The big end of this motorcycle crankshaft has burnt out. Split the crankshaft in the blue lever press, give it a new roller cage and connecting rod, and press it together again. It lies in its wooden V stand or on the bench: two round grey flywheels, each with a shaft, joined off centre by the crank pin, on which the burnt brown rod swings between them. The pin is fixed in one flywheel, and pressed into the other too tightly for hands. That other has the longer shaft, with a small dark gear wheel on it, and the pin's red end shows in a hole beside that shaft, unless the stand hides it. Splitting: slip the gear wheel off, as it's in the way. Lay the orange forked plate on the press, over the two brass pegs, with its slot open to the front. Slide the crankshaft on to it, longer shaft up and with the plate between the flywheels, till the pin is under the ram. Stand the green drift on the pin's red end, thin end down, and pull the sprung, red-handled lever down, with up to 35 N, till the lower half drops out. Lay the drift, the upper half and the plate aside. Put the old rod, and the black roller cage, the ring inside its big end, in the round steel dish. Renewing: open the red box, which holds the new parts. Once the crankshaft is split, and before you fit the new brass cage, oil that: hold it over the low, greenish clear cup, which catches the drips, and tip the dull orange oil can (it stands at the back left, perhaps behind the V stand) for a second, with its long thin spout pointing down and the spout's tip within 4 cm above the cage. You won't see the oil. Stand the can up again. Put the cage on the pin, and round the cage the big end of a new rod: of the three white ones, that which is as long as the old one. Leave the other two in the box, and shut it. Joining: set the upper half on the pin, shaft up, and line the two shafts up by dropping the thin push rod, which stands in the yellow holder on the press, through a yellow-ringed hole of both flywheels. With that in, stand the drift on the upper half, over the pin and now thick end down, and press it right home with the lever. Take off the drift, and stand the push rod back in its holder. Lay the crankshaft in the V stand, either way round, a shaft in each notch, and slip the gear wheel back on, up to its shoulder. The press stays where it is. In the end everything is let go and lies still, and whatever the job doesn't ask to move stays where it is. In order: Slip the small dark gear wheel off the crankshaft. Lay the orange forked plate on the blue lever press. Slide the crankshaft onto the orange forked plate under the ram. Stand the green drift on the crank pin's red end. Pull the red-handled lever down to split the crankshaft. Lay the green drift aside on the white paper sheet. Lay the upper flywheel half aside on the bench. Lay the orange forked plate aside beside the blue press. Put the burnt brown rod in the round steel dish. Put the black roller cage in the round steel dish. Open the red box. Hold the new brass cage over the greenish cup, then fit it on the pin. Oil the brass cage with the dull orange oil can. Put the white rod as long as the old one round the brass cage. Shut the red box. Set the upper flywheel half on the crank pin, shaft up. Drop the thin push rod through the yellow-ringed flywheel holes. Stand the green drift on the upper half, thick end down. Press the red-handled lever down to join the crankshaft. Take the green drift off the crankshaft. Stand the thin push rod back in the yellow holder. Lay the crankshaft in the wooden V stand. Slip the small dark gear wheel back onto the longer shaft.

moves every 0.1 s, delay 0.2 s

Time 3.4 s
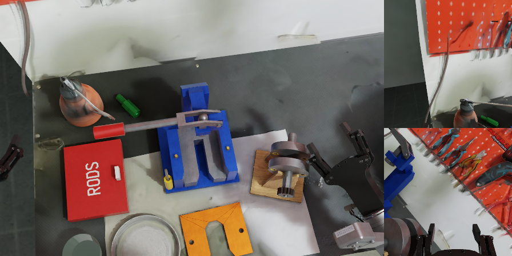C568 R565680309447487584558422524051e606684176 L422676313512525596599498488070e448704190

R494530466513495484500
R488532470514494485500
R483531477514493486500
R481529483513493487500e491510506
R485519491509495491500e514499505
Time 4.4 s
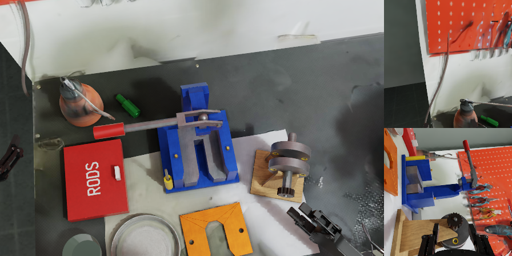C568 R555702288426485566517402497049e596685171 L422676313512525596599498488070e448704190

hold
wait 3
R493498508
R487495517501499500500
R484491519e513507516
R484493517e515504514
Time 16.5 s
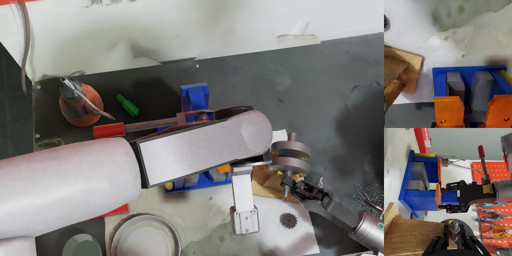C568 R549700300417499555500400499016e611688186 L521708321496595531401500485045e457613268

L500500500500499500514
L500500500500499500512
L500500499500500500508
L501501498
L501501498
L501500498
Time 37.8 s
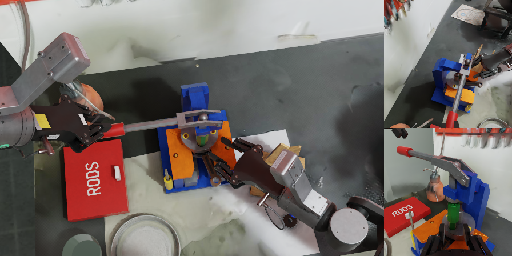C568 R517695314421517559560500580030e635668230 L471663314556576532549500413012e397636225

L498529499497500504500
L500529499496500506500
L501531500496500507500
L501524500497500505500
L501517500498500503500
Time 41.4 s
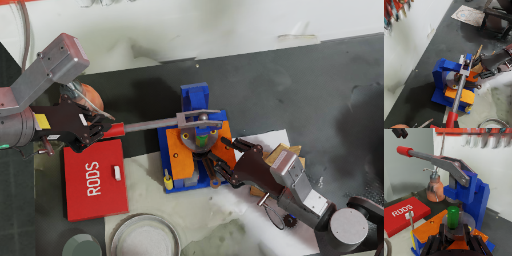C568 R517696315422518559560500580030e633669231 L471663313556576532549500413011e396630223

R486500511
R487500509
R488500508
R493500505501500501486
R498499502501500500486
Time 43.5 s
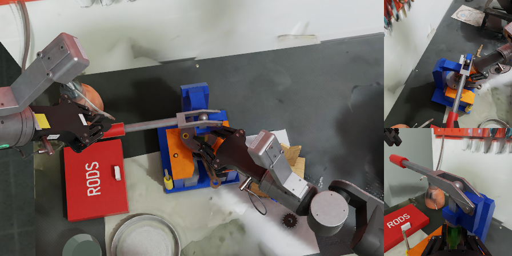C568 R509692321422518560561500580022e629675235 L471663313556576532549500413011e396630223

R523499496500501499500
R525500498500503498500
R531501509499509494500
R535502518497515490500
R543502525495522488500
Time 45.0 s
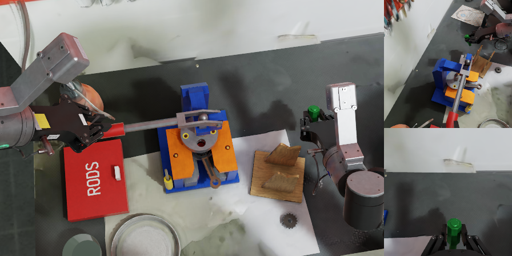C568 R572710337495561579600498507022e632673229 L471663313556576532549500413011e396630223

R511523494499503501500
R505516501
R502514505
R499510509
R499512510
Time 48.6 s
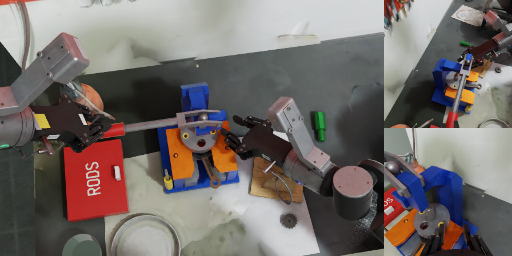C568 R519699325427540556563506577031e629675234 L471663313556576532549500413011e396630223

R490495495504495499500
R497498499
hold
hold
hold
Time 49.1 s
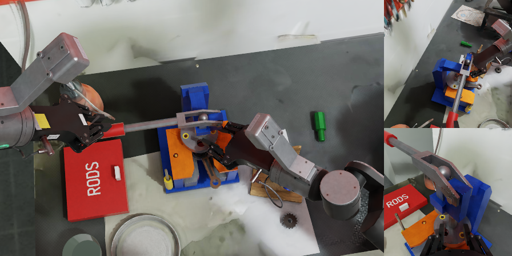C568 R514697322424537552557500582031e627677238 L471663313556576532549500413011e396630223

R493503505
R486506511
R484508512
R485506511
R492504507500500500477
R498501503500501500476
R501500501500501500486
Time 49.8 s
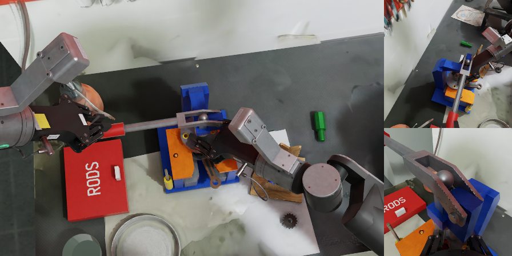C568 R507700326423537552556500583022e622681241 L471663313556576532549500413011e396630223

R500500500499500500492
R500500500499500500492
R500500500500500500492
hold
hold
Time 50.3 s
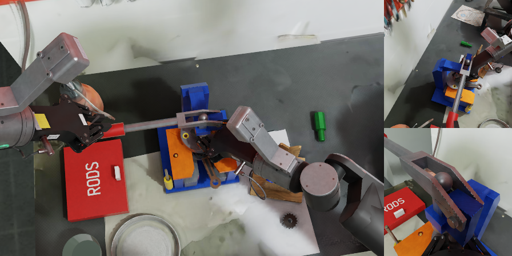C568 R507700326424537553557500582016e621681241 L471663313556576532549500413011e396629223

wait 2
R504496501499501499490 L506500496502507505500
R507491501498503498490 L512501491505513510500
R521488504497509496490 L519501486508520513500
R531486506496514496490 L521503483509525516500
R541490514496518496490 L521505484510527516540
R546495521497520496490 L520507485510527515540
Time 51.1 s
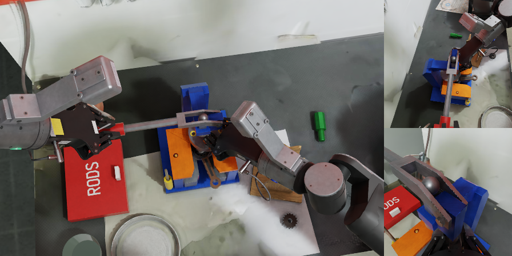C568 R515697328433544560567502574016e622681240 L477664309549583526523516404011e398626227

R548503528500519498490 L516510487509527515532
R546508530502518501490 L515512488509528516513
R549519534502517501490e496509486 L514515491509528516505
R550523536502516501490e494511488 L513517493509528515500e513481514
R549528535502514502490 L512520497508527515500e515479514
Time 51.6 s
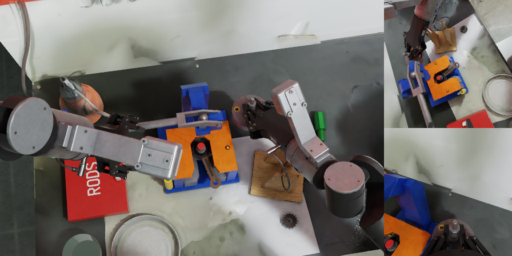C568 R539700342457546578588500548016e623682235 L485669303535592520467532411056e403619235

R549530535504513502490 L510522500509527516500
R547531533504512501490 L512527503508527517500
R543530532503511501490 L513530505507527517500
R530527524503508501490 L516537509506527518500e533484528
R519524517502505500490 L518542512505526518500e541483531
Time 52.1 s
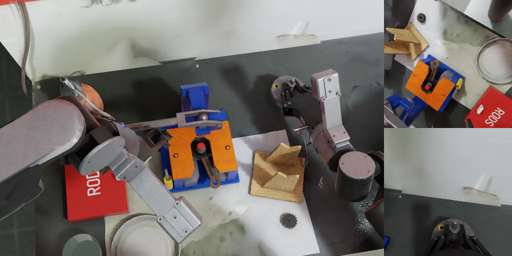C568 R562715360475539588596500527016e621686232 L491680305516596522420526446056e413613245

R508518508 L517541513504522518500
R503512504 L518539513503519516500
R500504502501500500515 L516531508502513511500
R500500501501500500515 L512522504501508508500e530493513
R500500501500500500512 L505511502500504504500e519490505
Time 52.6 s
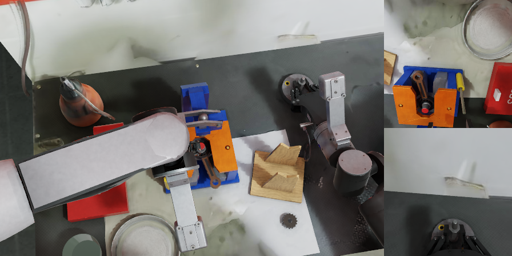C568 R567723364479537590597500523018e618688233 L500699312498596527402504480056e430609258

L500502502
L499500501
hold
hold
hold
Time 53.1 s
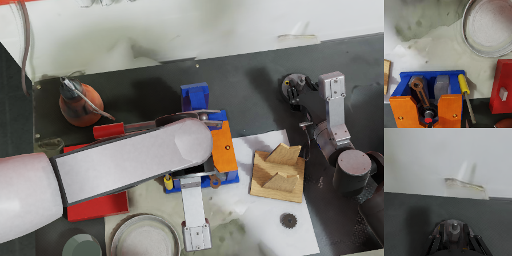C568 R567723364479537590597499523030e617688233 L501702312496596527401500484056e437608261

hold
L499508502
L498516505
L498519504
L499517503e507502504
L500510502500500500476e506498502
L499504501500500500476
L500503498499500500485
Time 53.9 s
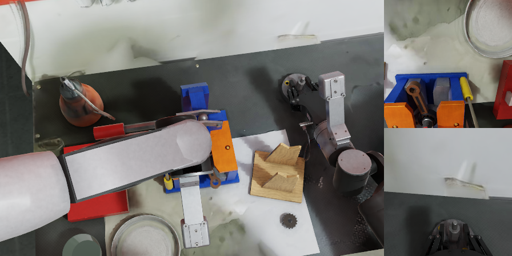C568 R567723364479537590597500523030e618688233 L501708315496596528401500484048e438609262

L500503498499500500489
L500503498499500500489
L500503498499500500489
L500503498
L500503498
L500503498
L500503498
L500503498
L500503498
L500503498
L500503498
L500503498
L500503498
L500503498
L500503498
L500503498
R502497491 L500497498
R504493483 L500491498
R506492481 L500486499
R506493483 L501483499
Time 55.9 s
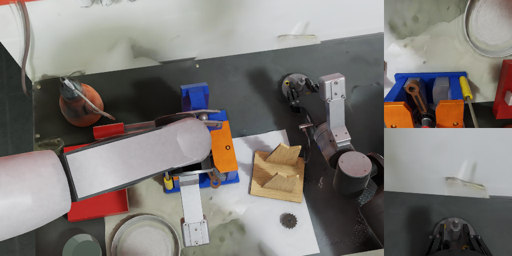C568 R567722361478537590597500523030e619687231 L500707314496596527401500483044e439608262

R504496490 L508488489e505485495
R502498497 L514493479502500500490e509484496
R502499500 L518499460503502500490
R502498500 L520502446503502499490
R502498500 L518507442501503498490
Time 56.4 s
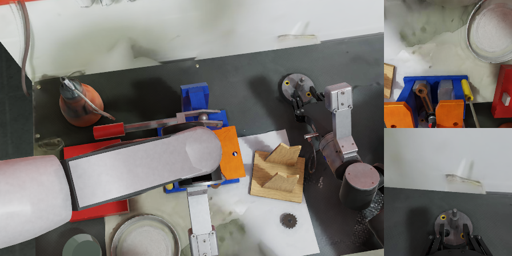C568 R568720357478538590597500523030e622686227 L505703306495596529402501483044e440603260

R502498500 L514509447501502498490
R501498500 L508516458500499499490
R501498500 L505522466498498500490
L500534477497496501490
L498542485497495502490
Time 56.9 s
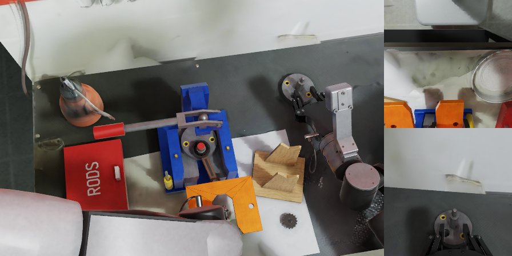C568 R568720357479538590597500523030e622686227 L511709282497595530402503482044e443604261

L498540492498496502490
L500535496
L500525498e502524508
L499517498e497521505
L500508499499499499514
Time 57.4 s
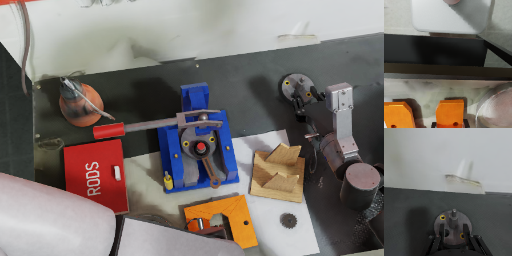C568 R569720357479537590597500523030e622685227 L511727278494596528403500478044e449613267

L500502501500499500512
L500500501500499500508
hold
hold
hold
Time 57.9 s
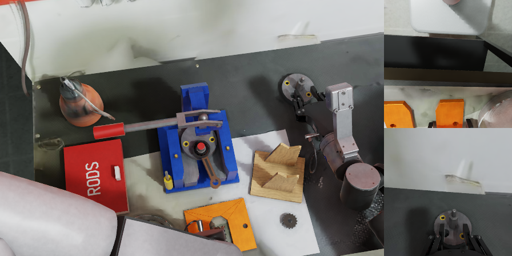C568 R569720357479537590597500523030e622685227 L511729278494596527403500477055e448616267

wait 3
L500488497
L501475493
L504470508500498499500
L505472524500496499500
L507469545501495498500
L509466557501496497500
L507472561500495498464
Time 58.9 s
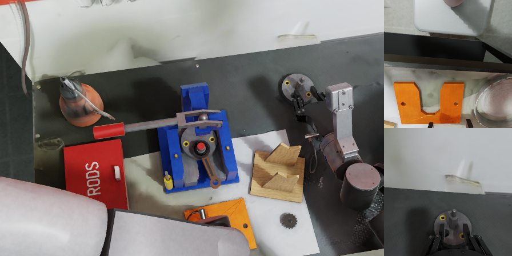C568 R569720357479537590597500523030e622685227 L512716284493597525404500473055e447612266

L505480557499494500464
L504490543499493501477e519497503
L504498530500494501494e520497503
L501500516501497501500
L500500505
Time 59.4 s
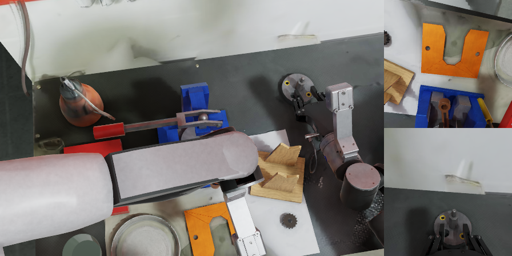C568 R569720357479537590597500523030e622685227 L514708308492597522407501462020e449610266

hold
hold
L500509502
L499517505
L498520504
L498518503
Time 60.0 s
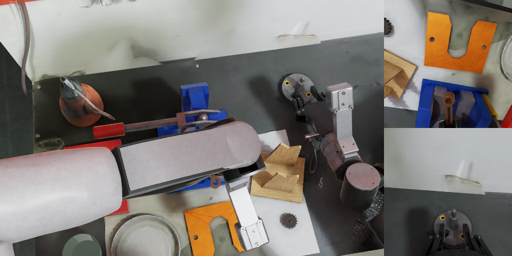C568 R569720357479537590597500523030e622685227 L514710311491597523408501461020e452610267

L499511501499500501485
L500504499499501501485
L501501499500501500493
L500501499500500500493
L500500499500500500493
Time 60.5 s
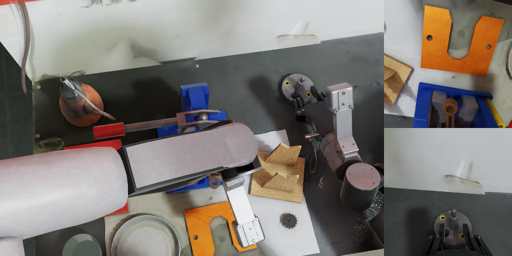C568 R569720357479537590597500523030e622685227 L513715312491597523408500461012e453613268

hold
hold
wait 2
L500492500
L501483501
L501477502
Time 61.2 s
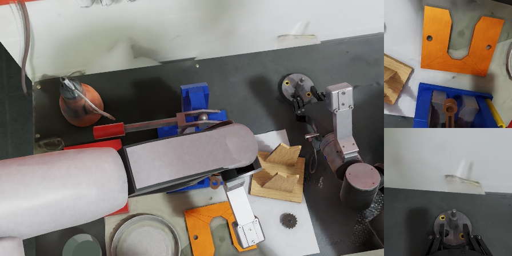C568 R569720357479537590597500523030e622685227 L513714311491597522408500461012e452612267

L501476502
L498480493500499500490
L495485485
L488491469498495501490e492480490
L483494458496492502490e492478488
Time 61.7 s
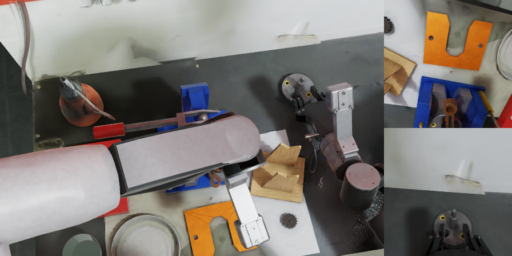C568 R569720357479537590597500523030e622685227 L513705308490597522408500460012e450607265

L478500457496489504490
L476506457495486505490
L471515457495483505490
L467521459497479504490
L461527459501476502490e479506496
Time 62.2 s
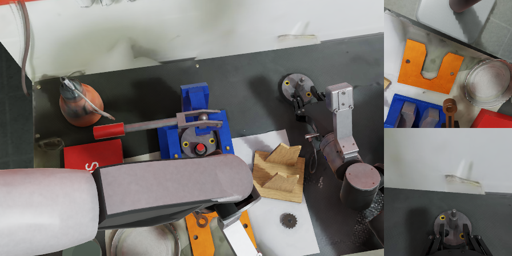C568 R569720357479537590597500523030e622685227 L502706286481598510421491439012e444603261

L457529459504475500490e469514495
L458528464506480499490
L465527467507484497490
L478527477504490498490
L489529485500496499490
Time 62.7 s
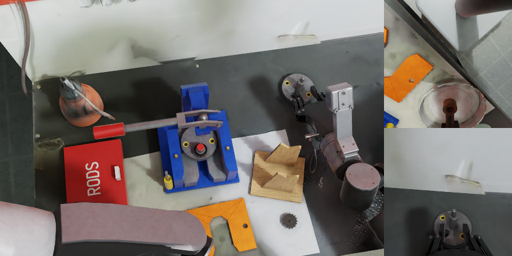C568 R569720357479537590597500523030e622685227 L483720269478597512451500413012e432610259

L497522495
L498516497
L500508501500499500514e505502504
L500503500500500501512e506498503
L500500501501501501509
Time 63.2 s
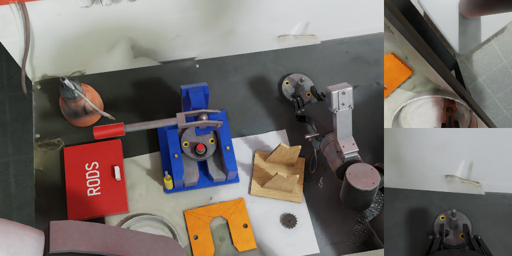C568 R569720357479537590597500523030e622685227 L480729265479597511455500411014e427619260

hold
hold
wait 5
L503489499
L506477497
L509474505500506498500
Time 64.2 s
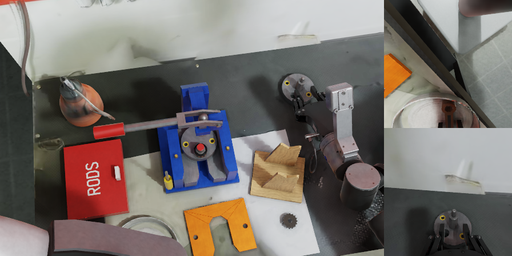C568 R569720357479537590597500523030e622685227 L480728264478597511454500411023e428617260

L511478512501511497500
L515478525502519496513
L521477532502527496513e508463487
L522474541505530497508e508468488
L524473543506530497500
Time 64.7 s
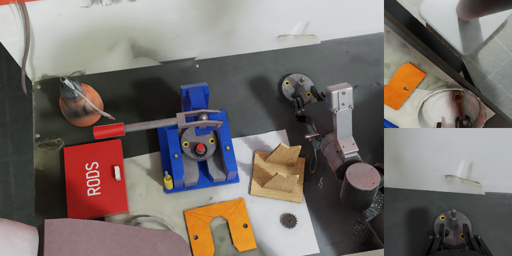C568 R569720357479537590597500523030e622685227 L489717272489598516431504428034e430605256

L525475542506530498500
L525476543506530500500
L524480541507530501500
L522483541508530501500e504502504
L517490536508530502500e501507505
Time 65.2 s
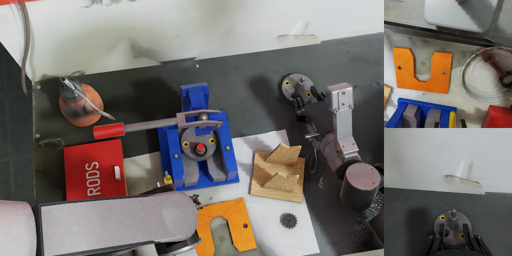C568 R569720357479537590597500523030e622685227 L503705293505596529403512479035e434597253

L515496533508529501500
L509502530509528502500
L504506529510528502500
L500510525509527502500e487519505
L496512522509525501500e483524504
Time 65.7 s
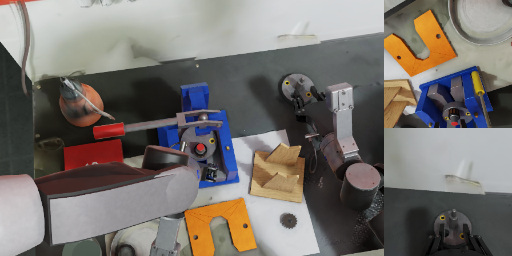C568 R569720357479537590597500523030e622685227 L510702310522590538408506537035e434599255

L497511515506517499500
L495509510503511499500
L496504505502505500500
L495502502
L498500500e496504500
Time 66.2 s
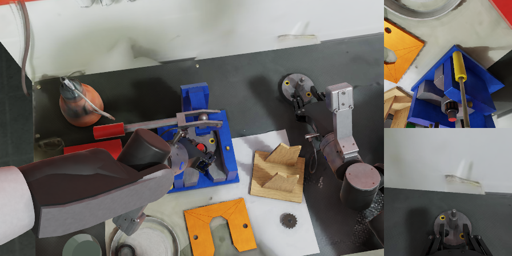C568 R569720357479537590597500523030e622685227 L510706318533585540423500564035e430606257

L498500501e496504500
hold
L498500501
L498500501
L498500501
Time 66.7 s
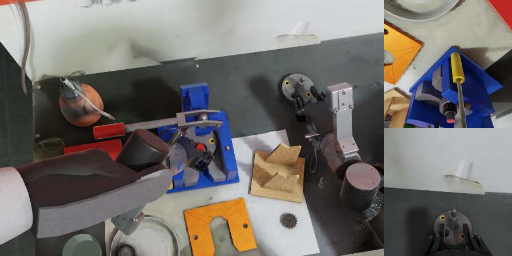C568 R569720357479537590597500523030e622685227 L510706318533585540423500563035e430607257

L498500501
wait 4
L502507502500503500500
L504514504500505500500
L505518504499503500500
L506517505
L505510502500500500480e501513505
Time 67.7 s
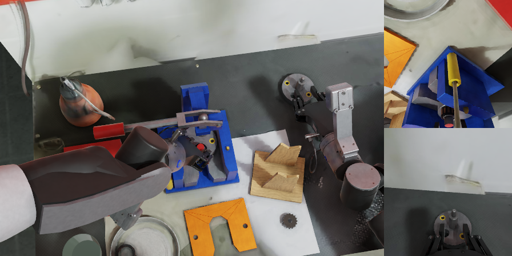C568 R569720357479537590597500523030e622685227 L510710320534585539425500566035e430609258

L503504499500500500480e498509502
L502501499499500499487
L501500499499501500489
L501500499500500500489
L501501499500500500489
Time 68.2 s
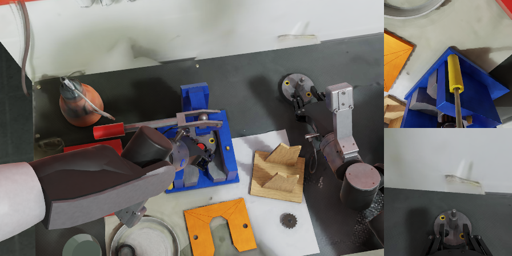C568 R569720357479537590597500523030e622685227 L511713320535586539425500567027e431612260

hold
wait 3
L501492500
L501483501
L502476502
L501475502
